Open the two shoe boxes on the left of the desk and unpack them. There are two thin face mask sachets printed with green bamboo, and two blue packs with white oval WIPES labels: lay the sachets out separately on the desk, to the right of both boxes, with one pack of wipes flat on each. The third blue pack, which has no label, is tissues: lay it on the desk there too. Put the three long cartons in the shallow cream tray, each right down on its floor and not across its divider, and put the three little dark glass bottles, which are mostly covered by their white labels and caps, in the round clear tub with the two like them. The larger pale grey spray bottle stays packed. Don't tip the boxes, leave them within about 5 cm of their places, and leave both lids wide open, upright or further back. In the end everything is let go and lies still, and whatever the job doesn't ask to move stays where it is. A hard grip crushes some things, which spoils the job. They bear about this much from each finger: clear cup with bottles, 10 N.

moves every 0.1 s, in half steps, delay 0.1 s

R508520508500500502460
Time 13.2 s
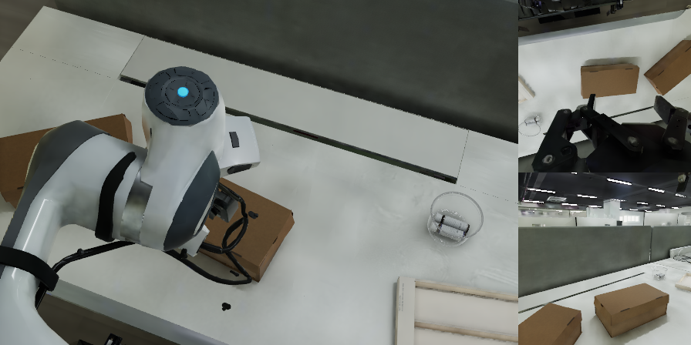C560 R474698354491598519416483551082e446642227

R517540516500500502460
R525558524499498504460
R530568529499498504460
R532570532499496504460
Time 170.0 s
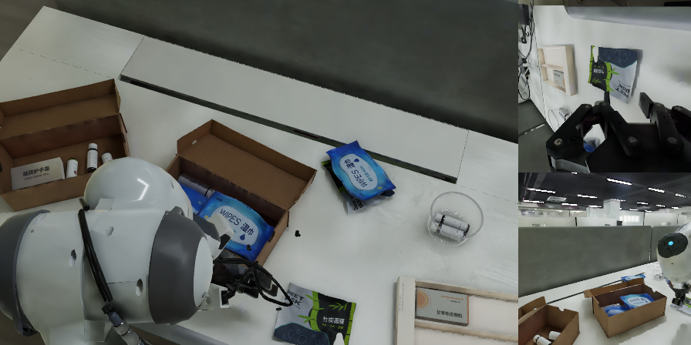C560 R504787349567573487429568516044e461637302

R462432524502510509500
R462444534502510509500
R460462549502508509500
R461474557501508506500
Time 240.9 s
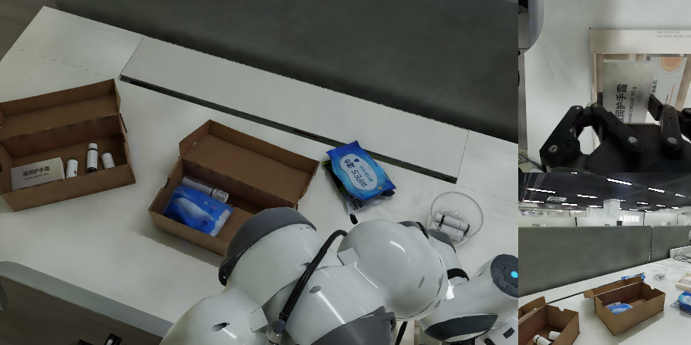C560 R596797327501600499518500598062e512655301

R530518494
R530518494
R528518496
R528518496
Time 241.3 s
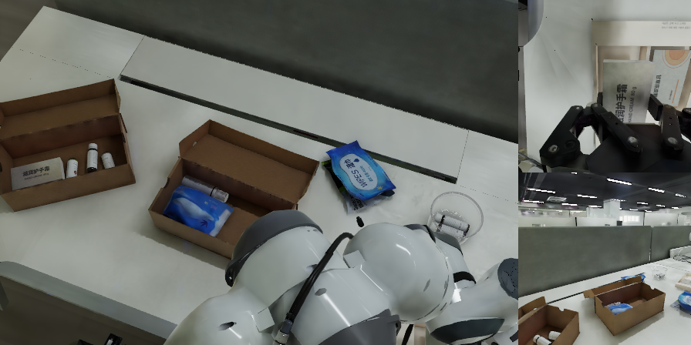C560 R599798325501600499518500598062e513656301

R523516499
R520516502
R516514504
R513512505
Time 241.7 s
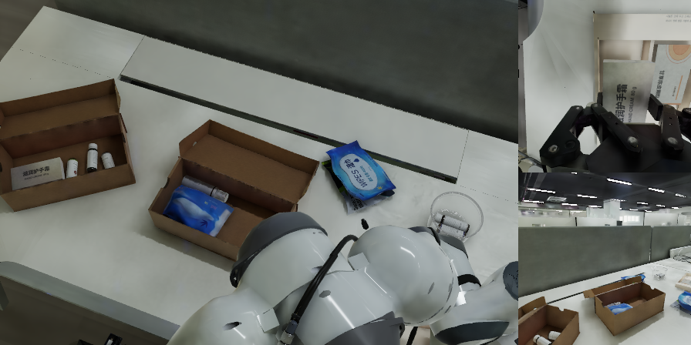C560 R601798324501600499518500598062e514657301

R511512505
R511512505
R510512502
R508508500
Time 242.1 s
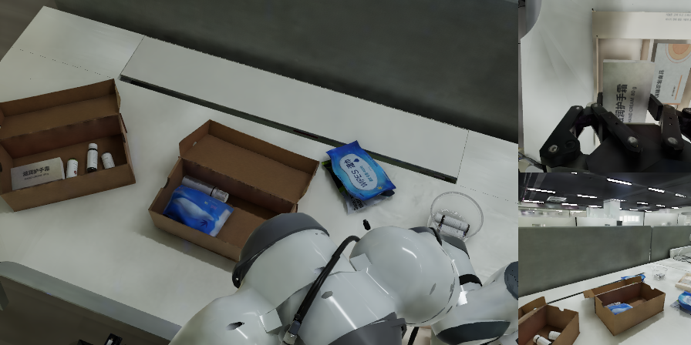C560 R601799325501600500517500599062e515658301

R506506501
R502500500
hold
hold
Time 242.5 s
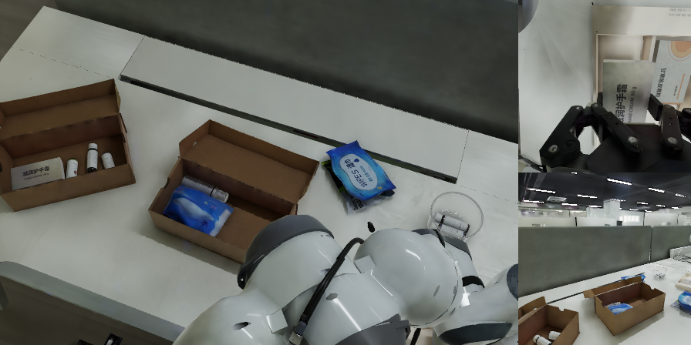C560 R602800325501600500516500599062e516659301

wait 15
R496500499
R496500499
hold
hold
hold
hold
R500512500
R500520500
R500526498
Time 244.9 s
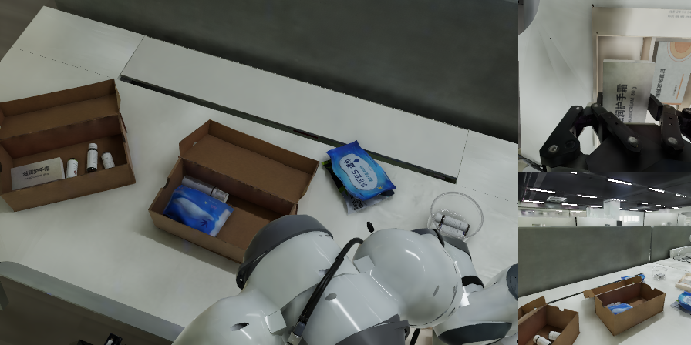C560 R602800325500600500516500599062e516659301

R504526501
R508530502
R512534503
R514538503
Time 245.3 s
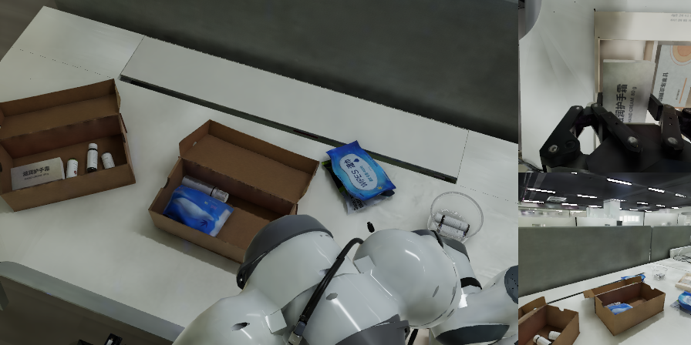C560 R600801324499600500517500599062e516659301

R516538504
R518532504
R520526504
R520522504
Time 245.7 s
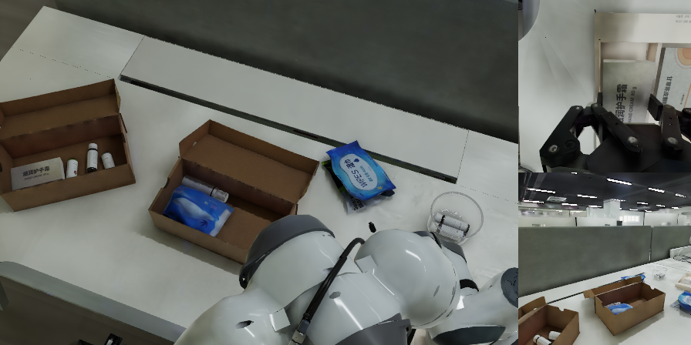C560 R599804324499600500517501599062e517660302

R521518505
R520518504
R516514504
R512508503
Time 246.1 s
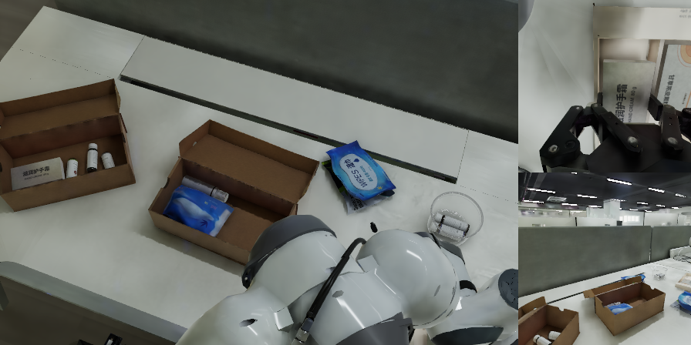C560 R601806324500600500516500599062e518662302

R508502502
R504498501
hold
R496496499
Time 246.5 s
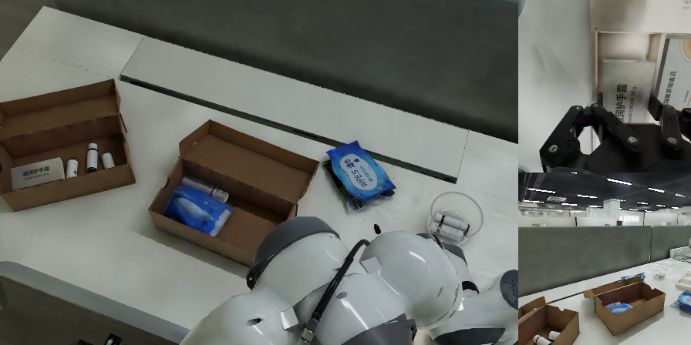C560 R603807325501600500516500599062e519663302

R496498499
R494498499
R494498499
R496498499
R496498499
R496498499
R496498499
R496498499
R496498499
R496498499
R496498499
R496498499
R496498499
R496498499
R496498499500500500514
R496498499500500500513
R496498499500500500513
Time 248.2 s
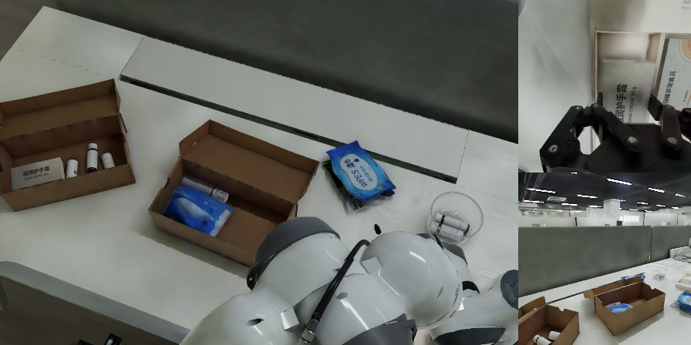C560 R602807325501600500516500599067e519663302

R496496499500500500507
R496498499
hold
hold
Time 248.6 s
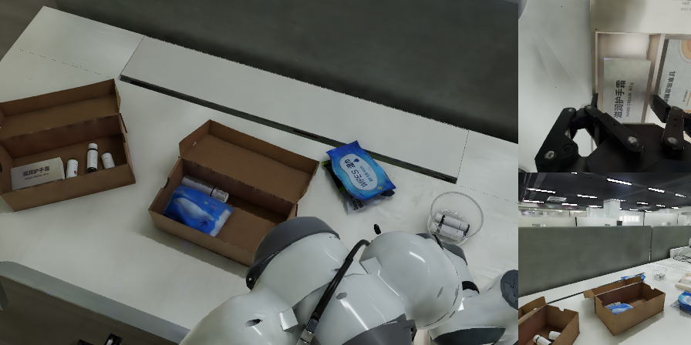C560 R602806325501600500516500599075e519662302

hold
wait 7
R497478503504494501500
R490456508507488504500
R474444517511482507500
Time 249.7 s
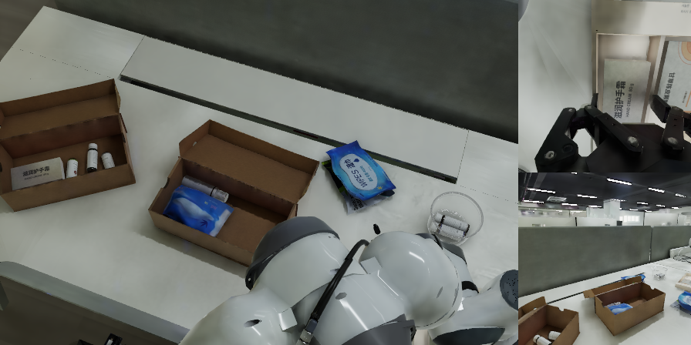C560 R602805325501600501514499599075e518661301

R458440521512480509500
R443450524514480509500
R435462526512482509500
R428474529512482509500
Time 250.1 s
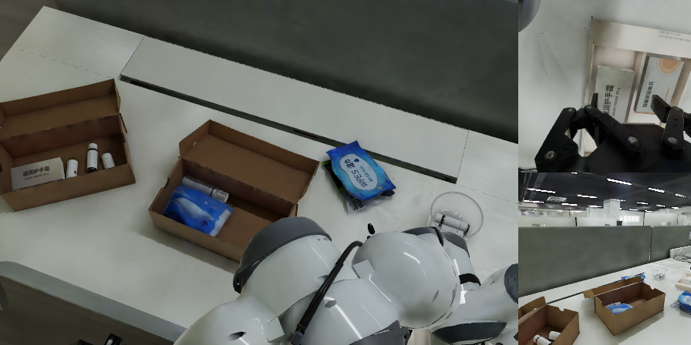C560 R596797330497600507503493600075e514655298

R426480530513484507500
R427482531511484507500
R430482527511484507500
R434482528511484507500
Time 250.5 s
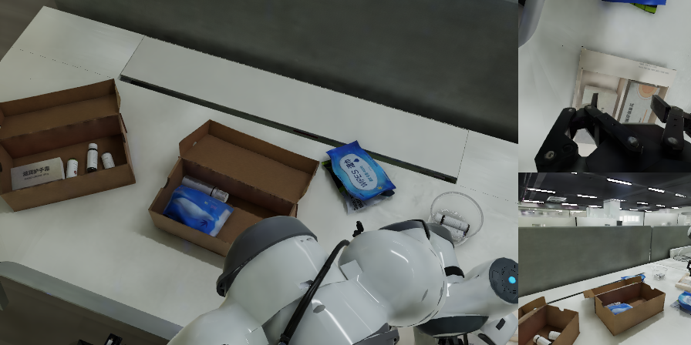C560 R584795336492599511494488599075e510651296

R434482528511484507500
R436482529511484505500
R434480528511484507500
R436480529511486507500
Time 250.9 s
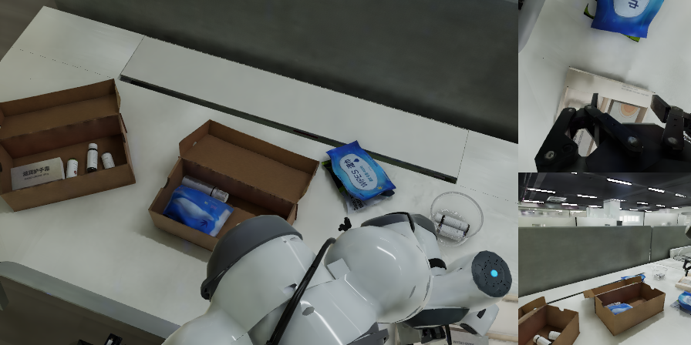C560 R574793342488598516485483597075e507648295

R437480527511486507500
R437480527513486507500
R437480527513484507500
R437480527511484507500
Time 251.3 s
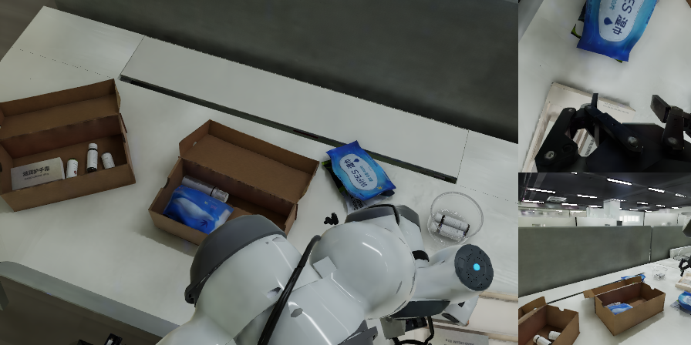C560 R564791347483597520478477595075e503645294

R436480529511484507500
R436480531511486507500
R438480531511486507500
R438480529511486507500
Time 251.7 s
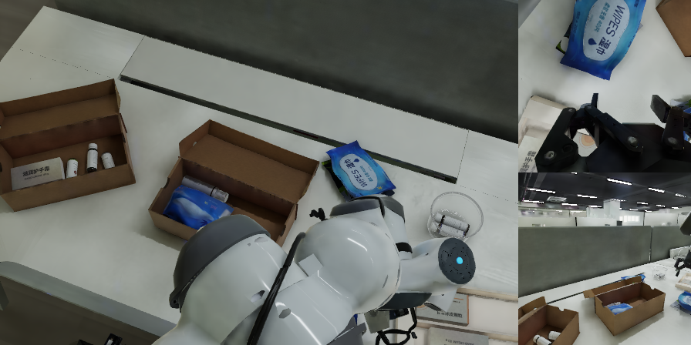C560 R553789353478595523470471591075e500643293

R440480530511486507500
R440480530511486507500
R440480530511484507500
R440480530511484507500
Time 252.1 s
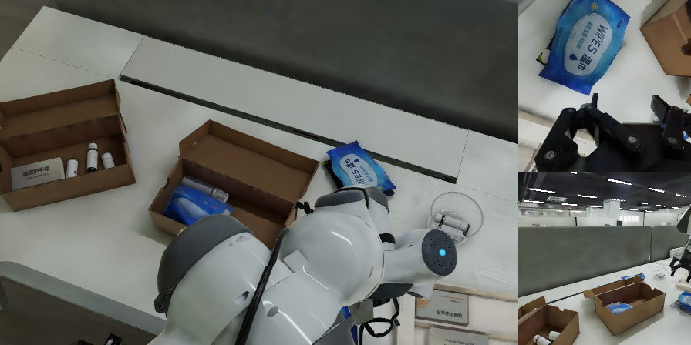C560 R543787359473593526463465586075e497641293

R440480530511486507500
R440482532511486507500
R442482532511486507500
R442482532511486507500
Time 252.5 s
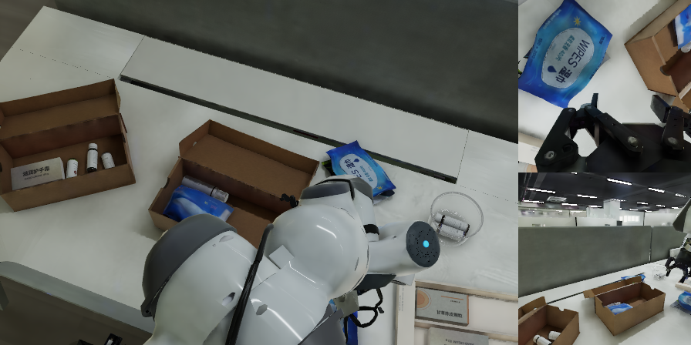C560 R532785364468591528457460581075e495640293

R441484534511486507500
R441484534511486507500
R439486535511484507500
R439488535511484507500
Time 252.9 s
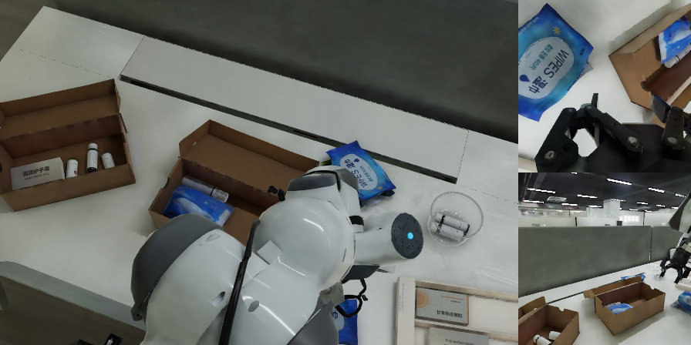C560 R522783369462588529451454574075e493639293

R438488537511486507500
R438490539511486507500
R438492539511486505500
R438492539511484505500
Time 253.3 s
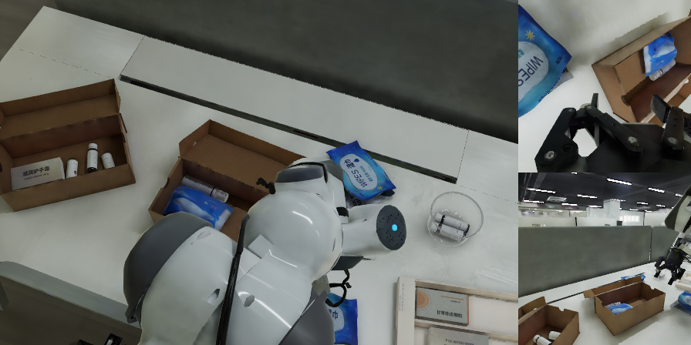C560 R512782375457585531446449567075e491639294

R437494541511484507500
R439496542511484507500
R439498544511486507500
R439502544511486507500
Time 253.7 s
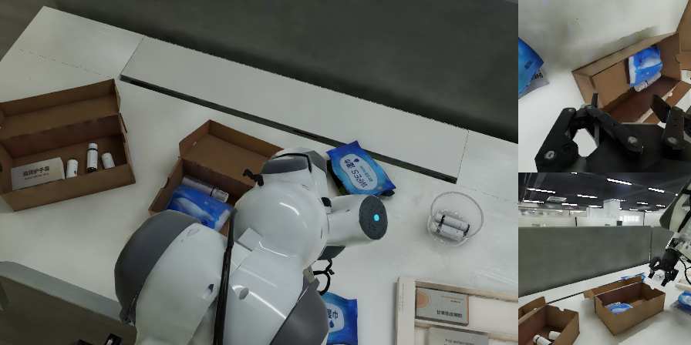C560 R502781380452582531442444559075e490639296

R439504546510486508500
R438508548510486508500
R440508550510486508500
R445506551510486508500
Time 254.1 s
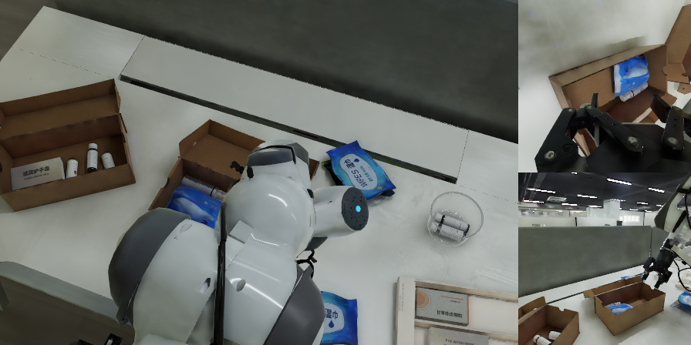C560 R492781384448580530439440552075e489640297

R453506553510488508500
R464504551508490508500
R480504543506496508500
R485504540506498508500
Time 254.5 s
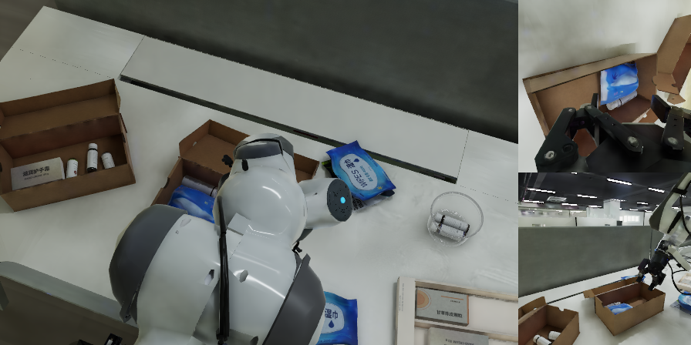C560 R484781387444578529436438545075e489641300

R487504538506498508500
R488504536505498507500
R486504536505498507500
R486504536505498507500
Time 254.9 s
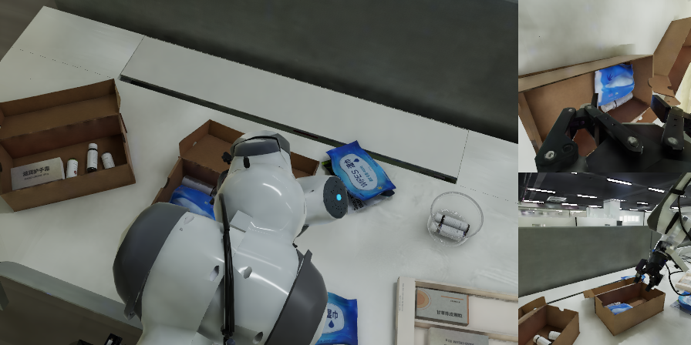C560 R481781389442576529436436542075e490641301

R486504536505498505500
R488504536505498505500
R493504533505500505500
R499504531503502505500
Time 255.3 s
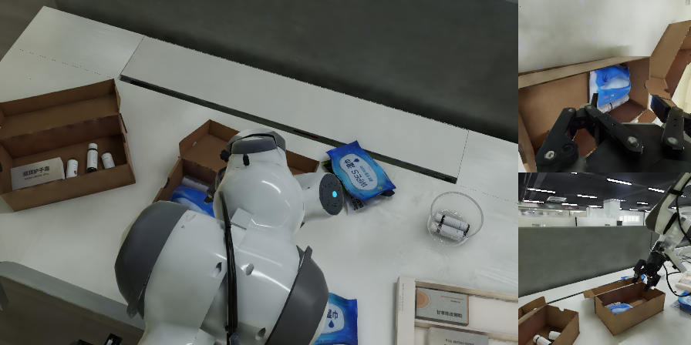C560 R478781391441576529435435539075e490642302

R502504527
R504504526
R504504526
R504504526
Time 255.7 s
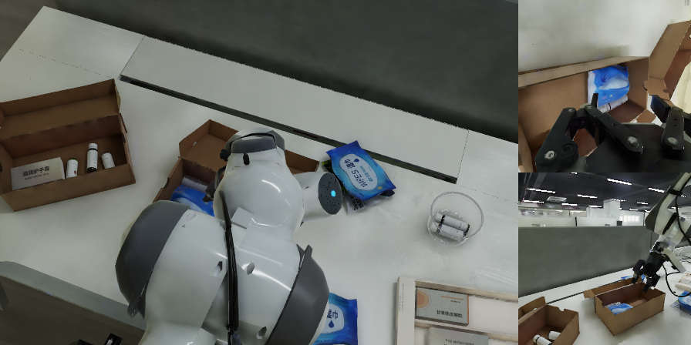C560 R478781391441575529435434539075e491642302

R505504524
R502504517
R502504509
hold
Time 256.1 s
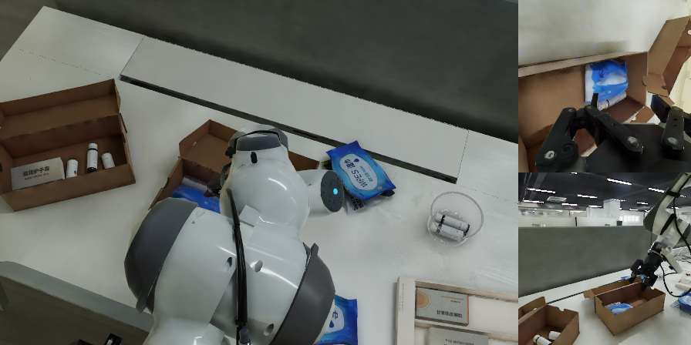C560 R478781394440574530437433539075e492644303

hold
R503498497
R503498497
R503498497
R501498496
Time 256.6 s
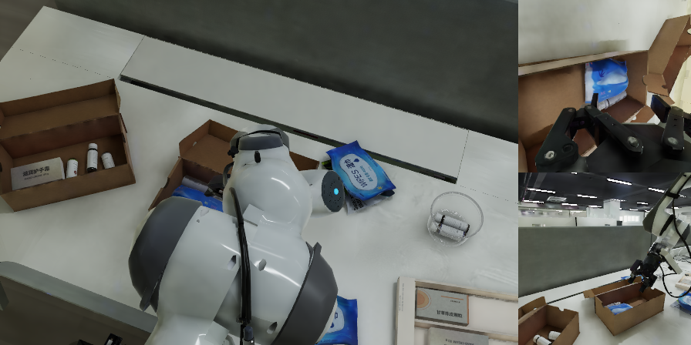C560 R478782395440574530437433539075e493644304

R500496498
R500496498
R500496498
R500496498
R500496498
R501498496
hold
R501500496
R499500496
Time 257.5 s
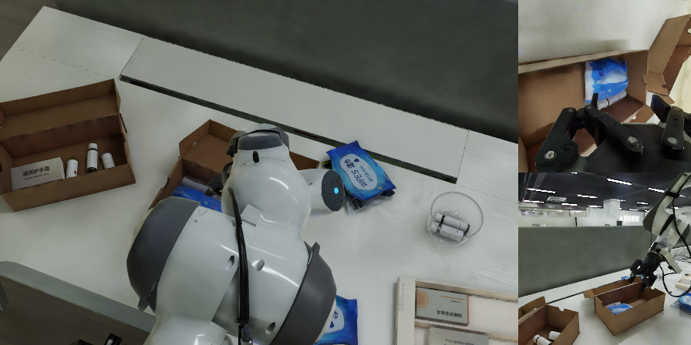C560 R479781395440574531437433539075e493644304

R499500496
R499500496
R492524498497500503486
R490544500496500507486
R487562503498500510490
R486576509498500510500
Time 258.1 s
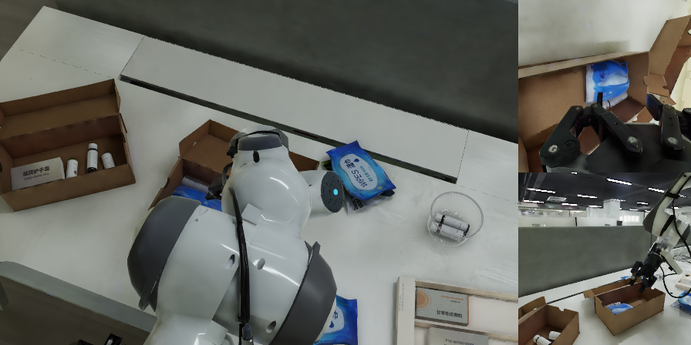C560 R477784393439574529438433540061e494645305

R490580516500500508500
R494580525503500505500
R496576528505498503500
R497574530506498501500
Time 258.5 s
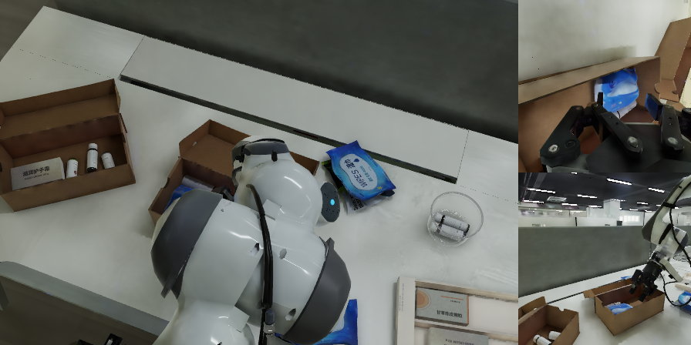C560 R475793392437573527440432543061e498650309

R500558527508498502500
R496552528508498502500
R494548527508498502500
R494542527506498499500
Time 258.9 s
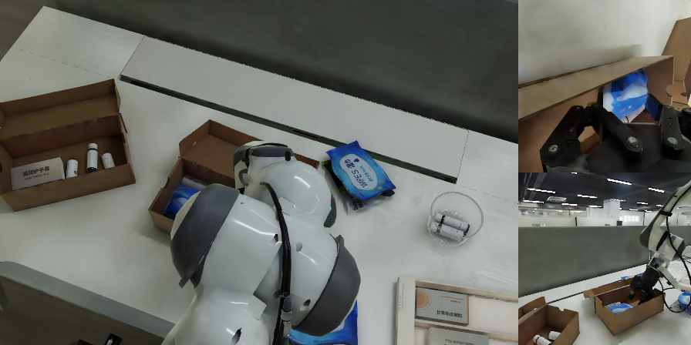C560 R474799393436572528441432542061e502655313

R491536529506498499500
R489530530506498499500
R487526530506500499500
R488524528506500499500
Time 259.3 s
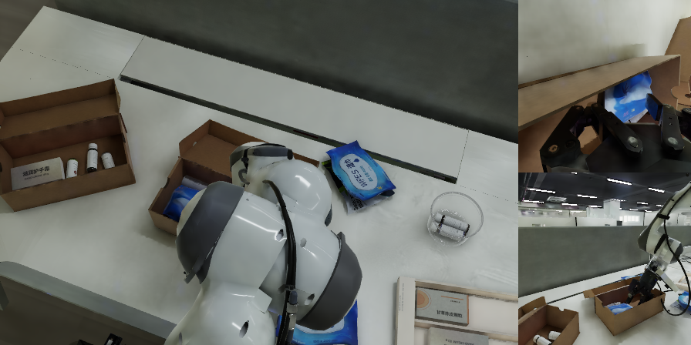C560 R473802395437572527440432542061e502657315

R486524528506498499500
R485522529508498502500
R488520528508498502500
R490518526508498502500
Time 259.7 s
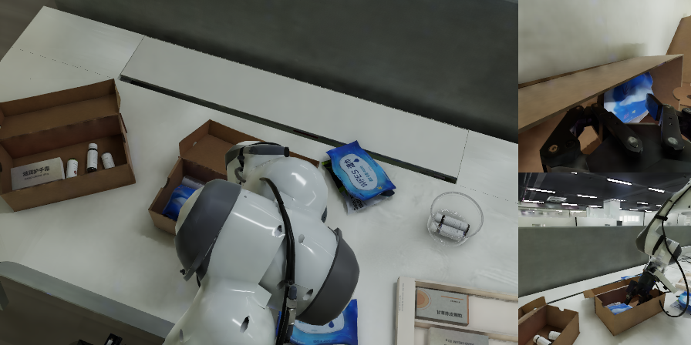C560 R471803396437573527440432543061e502658316

R493516523508498502500
R495514523506500501500
R495514521506500501500
R495514521506500501500
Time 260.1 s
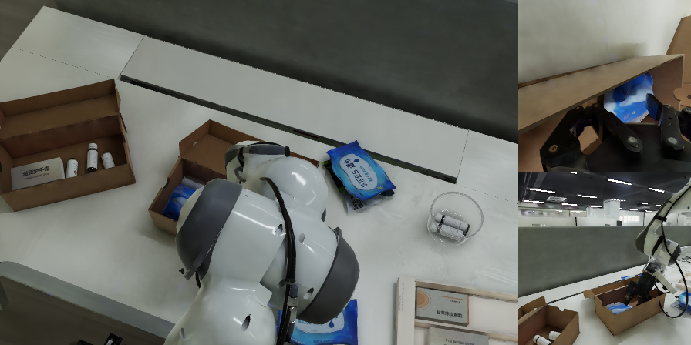C560 R471803396437573528440432542061e502659317

R496514520506498501500
R497510514
R500506508
hold
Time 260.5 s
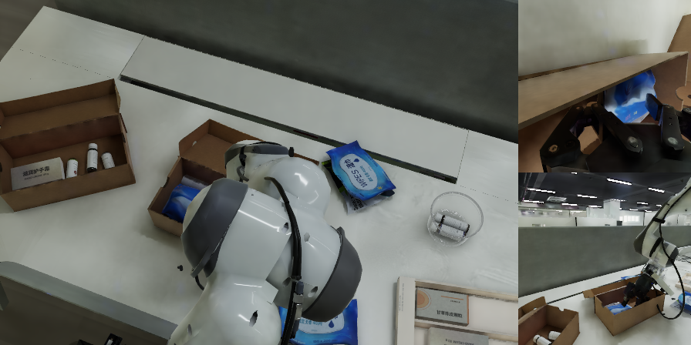C560 R470805399436572529440431540061e504661318

R502496498
R503494497
R503494497
R503494495
R503496495
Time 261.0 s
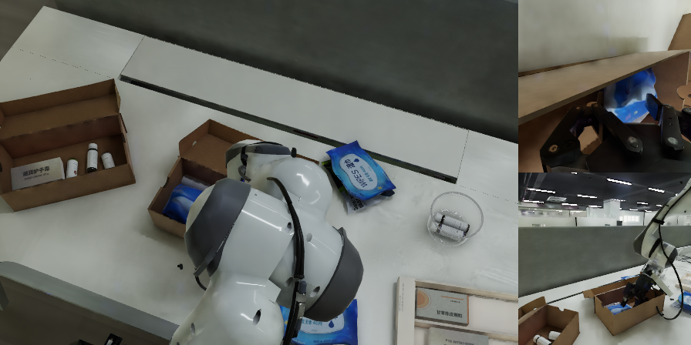C560 R470805399436571529440430540061e504662318

R501496494
R499496494
R499496494
R499498494
R499498494
R499498494
R499498494
R499498494
R499498496
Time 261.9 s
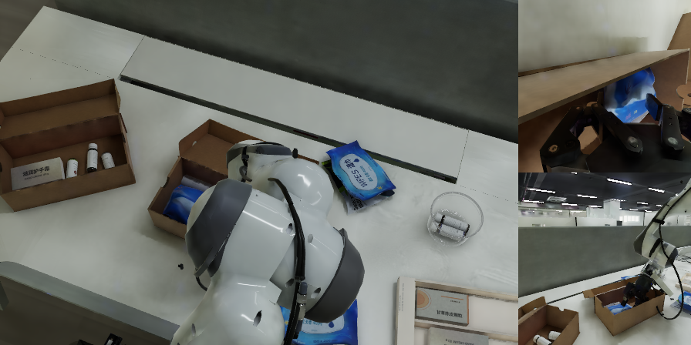C560 R470805399436571529441430540061e504662318

hold
hold
hold
hold
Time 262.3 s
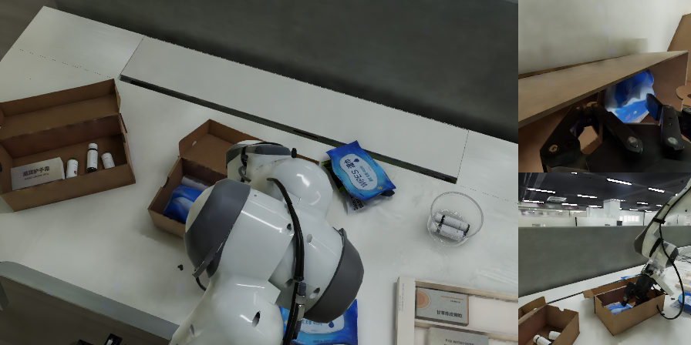C560 R470805399436572529440431540061e504661318

hold
R500500500500500500460
R500500500500500500460
R500500500500500500460
R500500500500500500460
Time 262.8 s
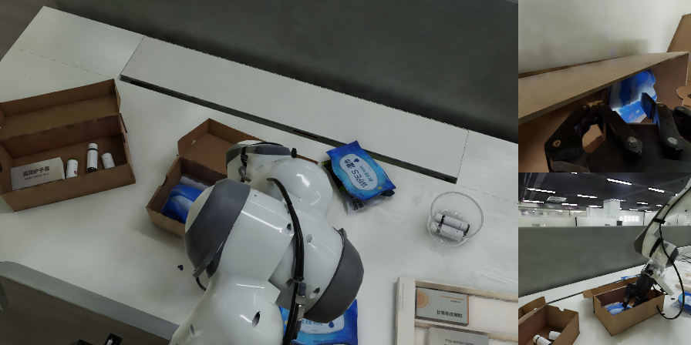C560 R470805399436572529440431540044e504661318

R500500500500500500460
R500500500500500500468
R500500500500500500468
R500500500500500500468
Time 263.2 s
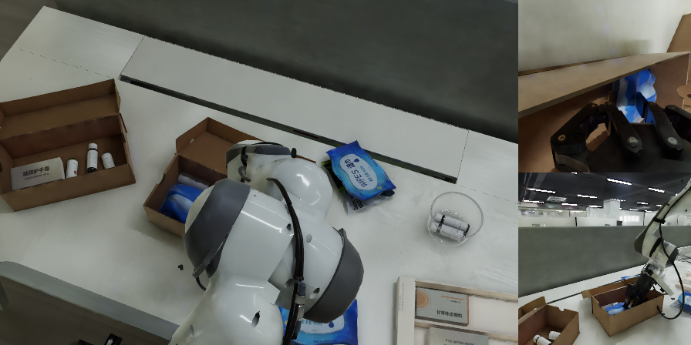C560 R470805399437572529440431540031e504661317

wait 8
R500484500
R502468500
R504452501
R506440501
R506428501499502506471
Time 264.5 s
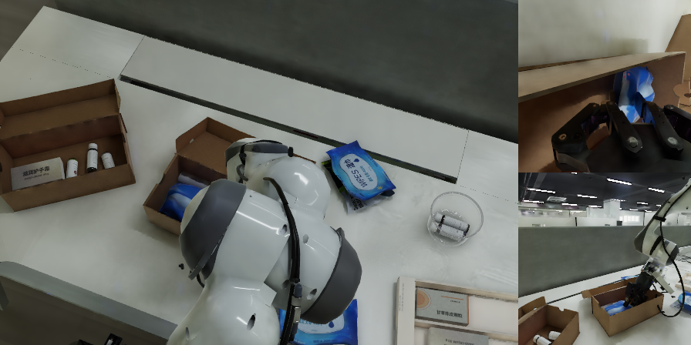C560 R471802399437572529439431539028e503659316

R506422499500502508471
R511418496502504511471
R514418493501504515490
R516416493502504517490
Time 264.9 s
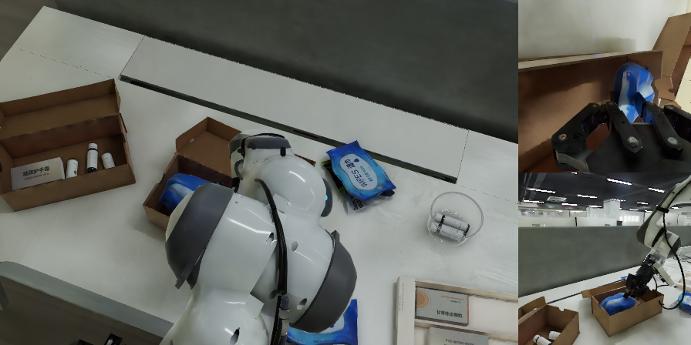C560 R473790400435569531441428537028e500653311

R518416494504504517490
R517416496504506517490
R515414497504506517490
R508436500501504513490
